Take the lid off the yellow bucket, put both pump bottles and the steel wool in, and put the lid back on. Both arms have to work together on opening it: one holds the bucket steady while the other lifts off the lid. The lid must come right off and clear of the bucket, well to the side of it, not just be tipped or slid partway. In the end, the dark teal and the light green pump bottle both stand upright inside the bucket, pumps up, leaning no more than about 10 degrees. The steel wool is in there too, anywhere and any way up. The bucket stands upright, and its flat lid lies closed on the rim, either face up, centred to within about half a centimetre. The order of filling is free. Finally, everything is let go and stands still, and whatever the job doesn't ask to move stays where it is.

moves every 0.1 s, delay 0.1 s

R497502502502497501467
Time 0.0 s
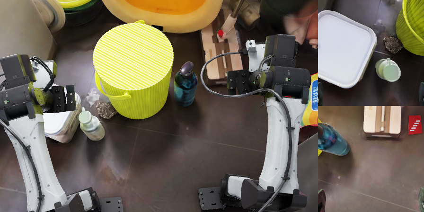C565 R565683351493586550599501513098 L431686338497589546600498509098

R493505505503494502467
R487509508506488504484
R483509510509484505500
R479509513513480507500
R477508515516478507500
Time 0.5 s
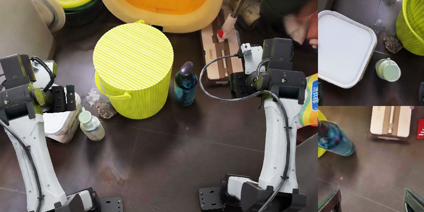C565 R562689353485585551598504522066 L431686338497589546600498509098

R475507517517476508500
R473506519518475508500
R473505519519475508500
R472505518520475508500
R473504516520476508500
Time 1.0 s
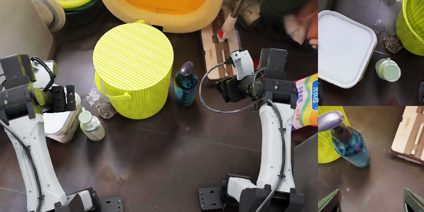C565 R554697358463575555588509546066 L431686338497589546600498509098

R475501514520477508500
R480497511517482507500
R483495509515484506500
R485496507513486505500
R486499506511487505500
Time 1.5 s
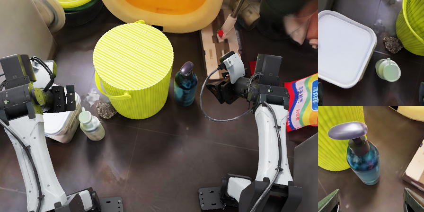C565 R547700362446562557576506565066 L431686338497589546600498509098

R488502504509489505500
R491501503507491504500
R491501503506492504500
R491501503506491504500
R491504503505491504500
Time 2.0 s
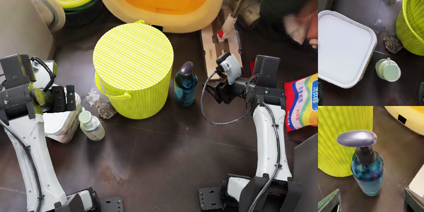C565 R544701364438555556569503573066 L431686338497589546600498509098

R492503501504493503500
R494501500503495503500
R496499499502496502500
R496499498501497502500
R496500498500497502500
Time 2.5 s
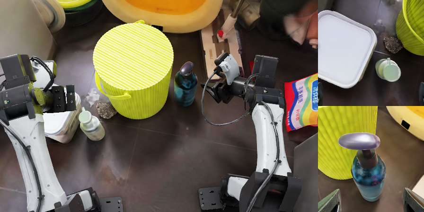C565 R542702365435552555565501576066 L431686338497589546600498509098

R497500498500497502500
R497500498500498502500
R498501498
hold
hold
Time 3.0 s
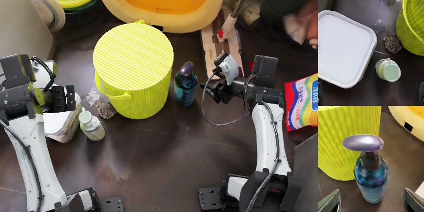C565 R541702364433550554563502577066 L431686338497589546600498509098

hold
hold
R491506509
R481513518
R481513520
R481515522
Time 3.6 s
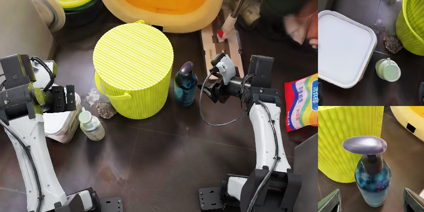C565 R538705366431550552562503579066 L431686338497589546600498509098

R486511522501503499500
R485511521501503499500
R487510519501503498500
R491508516501504498500
R493506514501504498500
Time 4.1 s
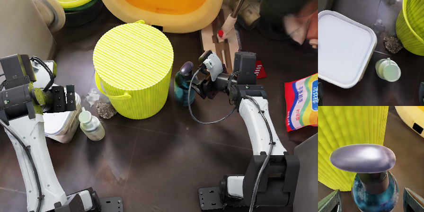C565 R531710371431550552561503579066 L431686338497589546600498509098

R494505512501503499500
R494506511
R493506510
R493507509
R493506509
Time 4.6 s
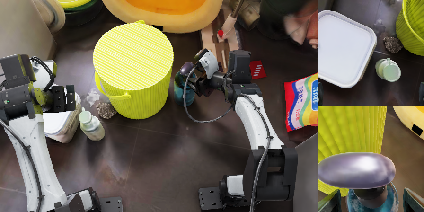C565 R529711374431550553562503579066 L431686338497589546600498509098

R495506508
R497504507500503498500
R498503505500503498500
R498502504
R499502504
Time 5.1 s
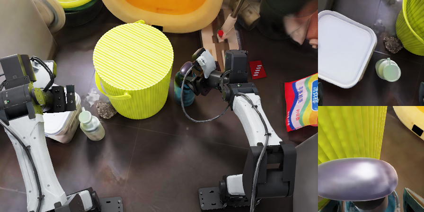C565 R527712376431550553562502578066 L431686338497589546600498509098

R499502503
R499502503
R499502502
hold
hold
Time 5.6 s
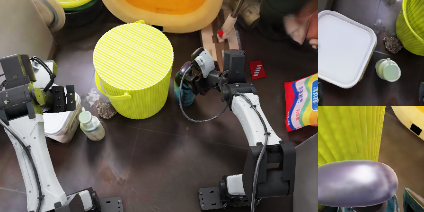C565 R527713376433551554564502577066 L431686338497589546600498509098

hold
hold
hold
R499500499500499500460
R498500499500499500460
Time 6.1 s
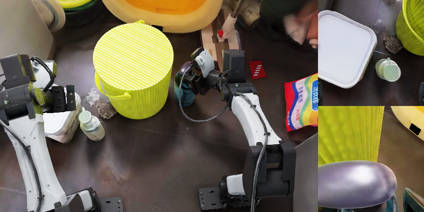C565 R527713377433551555564501577056 L431686338497589546600498509098

R498500499500499500460
R499500500500500500463
R504494497500500500463
R509488493500500500463
R514488489
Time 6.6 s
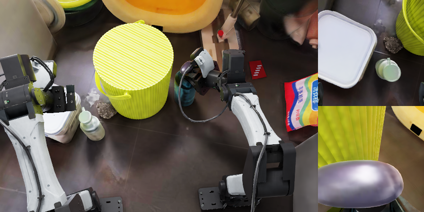C565 R527713376433551554564501577037 L431686338497589546600498509098

R516489486
R518489486
R515490487
R509490489
R507492491
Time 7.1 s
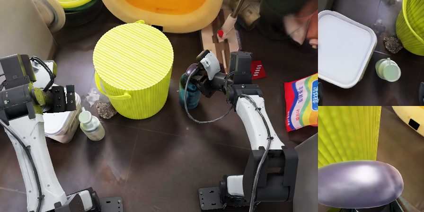C565 R531713374434552554564502577037 L431686338497589546600498509098

R506494492
R507497492
R508499492
R508500492
R508500493
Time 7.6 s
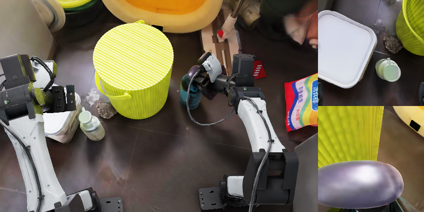C565 R532713372432551553563501578037 L431686338497589546600498509098

R507500494
R506500495
R506500495
R506500495
R505500495
R504501496
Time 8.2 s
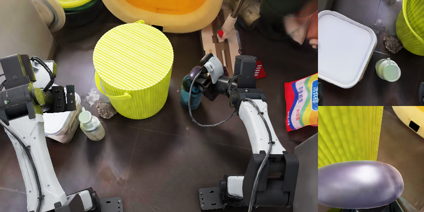C565 R533713371432550554563501578037 L431686338497589546600498509098

R502500498
hold
hold
hold
R500500500499500501540 L502501503501503499472
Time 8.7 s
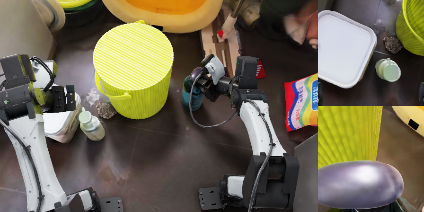C565 R534713371433550554563501578037 L431686338497589546600498509098

R500500500499500501540 L503501505503507498472
R499500500499500500536 L506503510505513496485
R498497502502499500505 L507504514508517494500
R505491497 L509504517510521493500
R513485490 L511503520512524493500
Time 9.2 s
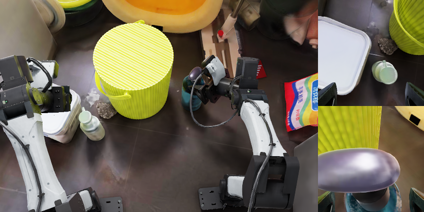C565 R535714370433552553564504577078 L432688340506587549600494499070

R520477482501501502500 L512503521513525493500
R522470476500501503500 L513503521513525492500
R514472480500499504500 L511502517511520494500
R504473482497500506500 L512501517512521493500
R497476483493501509500 L513502517513523493500
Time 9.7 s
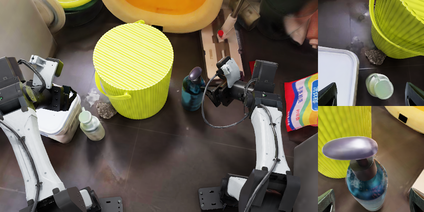C565 R544707364436552557569505572078 L435690346526579555596487474070

R490475485489504512500 L513504518514524492500
R486471488487508515500 L514506518514525491500
R480472491485510517500 L515505517515526491500
R476474492483511518500 L515503517516526490500
R474477494483512518500 L516504516517525490500
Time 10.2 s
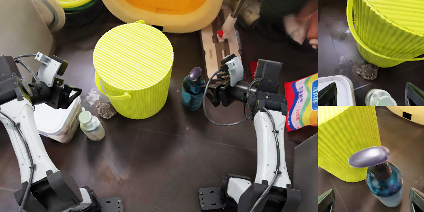C565 R541699359434551555573526564078 L438693353548569555584484447070

R476479495483514518500 L516503515518525489500
R478481495484515519500 L517503514519524489500
R479481496486516519500 L517504514519524489500
R480483496487516519500 L518503513518522489500
R481488495487516520500 L519502512518521488500
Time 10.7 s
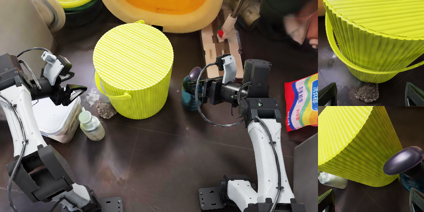C565 R531693355431549554572554543078 L442698359569553549564488424070

R483491495488517521500 L518498510516518489500
R484491496489517521500 L517494508515515490500
R484489497490517522500 L514490503511511493500
R485487498491517522500 L510489500507506494500
R486488499492517523500 L508489498504504495500
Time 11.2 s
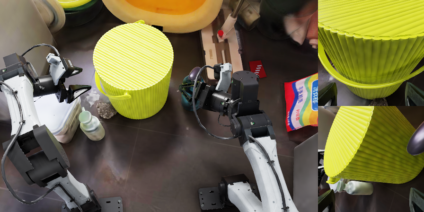C565 R524692349431543558563576518078 L446701364580541544549498413070

R486488500493517523500 L507491498501502495500
R487487502493517523500 L506492498500502495500
R487486503493517524500 L506492498500502495500
R486485506494517524500 L505494499500501495500
R486486508494517524500 L503497499499501496500
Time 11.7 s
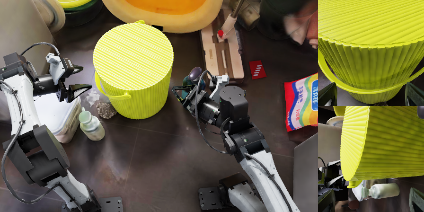C565 R517691344431536563543590496078 L447699364582538543547500412070

R484486515496516522500
R486485520498515520500
R489485520500513516500
R491486520502510512500
R492488517503507508500
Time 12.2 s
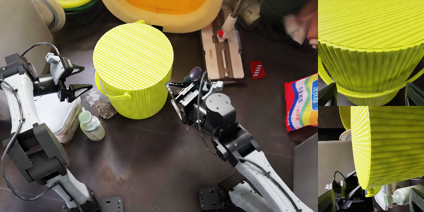C565 R511690347435528570522596482078 L447699363583536542546497411070

R493489515504505506500
R493488512505504505500
R492487511505503504500
R491488511505502504500
R492487511505502504500
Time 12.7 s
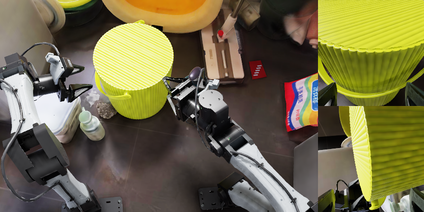C565 R509691351437528573517596478078 L447699364583536542546498411070

R493485509505501504500
R495484506506501503500
R495483504506501503500
R496483504506500503500
R496483504506500503500
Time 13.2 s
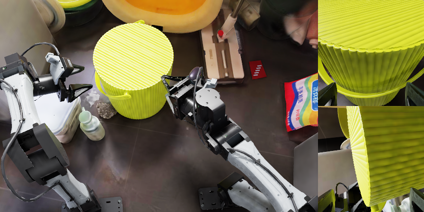C565 R508692352438528573516596477078 L447699364583536542546498411070

R496483504506500502500
R497485503506500502500
R498488502505500501500
R499492501503500501500
R499496500
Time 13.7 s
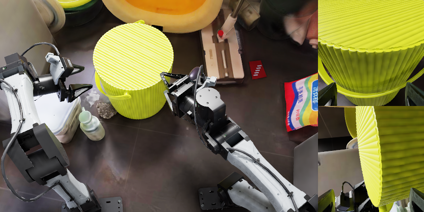C565 R507689353437523574514597481078 L447699364583536542546498411070

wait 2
R501502500
R501502500
R500502500
R500502500
R500502500
R500502500
R501502500
hold
R496501504 L508505504
R492500506 L514509507
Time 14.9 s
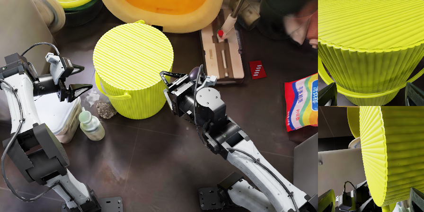C565 R507688353437522575513598482078 L447699364583536542546498411070

R490498508 L518512507
R491495506 L516509505
R493493506 L511505505
R494493507 L509503504
R494493507 L509503503
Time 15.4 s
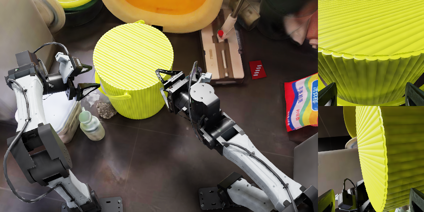C565 R504689356437525574515597480078 L453703367584536541545497411070

R495493505 L507503502
R496491504 L506502501
R496489504 L505502500
R495489505 L505501498
R495490505 L504500497
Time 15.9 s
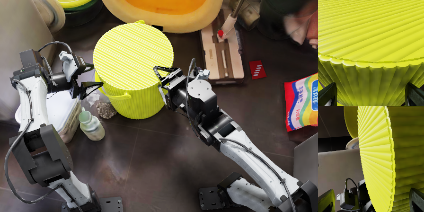C565 R502688358437524574515597481078 L455704368584536542546497411070

R497492503 L504500497
R497493501 L504501497
R497494500 L504500496
R497494500 L503500497
R497494500 L502500498
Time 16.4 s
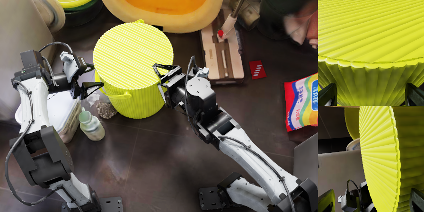C565 R502687359438525575515597481078 L455704368583536542546498411070

R497494500 L502500499
R497494500
R497494500
R498496500
hold
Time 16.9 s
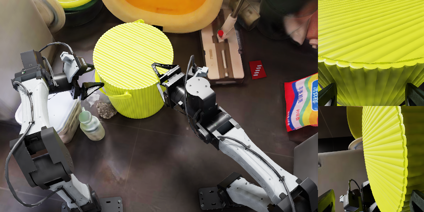C565 R501686359437523575514597482078 L455704368583537542546498411070

R501502499
R501502500
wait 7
R501502500500500499460
R501501499500500499460
R500497500501500500460
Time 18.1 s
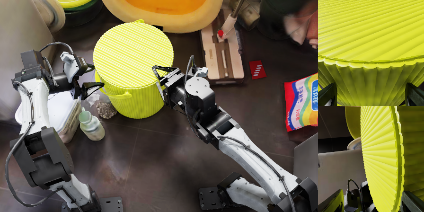C565 R501687359438525574515597480050 L455704368583537542546498411070

R499492500503500502460 L500499500
R500491500505500503469 L500499501
R500489500507500505493
R501488500509500506495
R501486499510500507495
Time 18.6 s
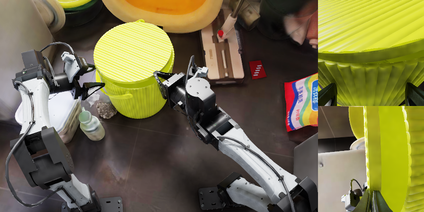C565 R501686359437520575512598484005 L456704368583537542546498411070

R500485499509500507495
R500483499509500507496 L501500500
R501482499510500508496
R501483499509500508496
R501486498507500506496
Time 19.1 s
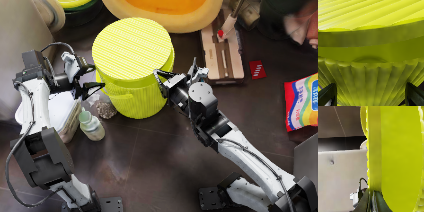C565 R501683360436510576506599492004 L456704368583537542546497411070

R501487498505500504496
R501490498504500503496
R501493498503500502496
R501494498502500502496
R502495498
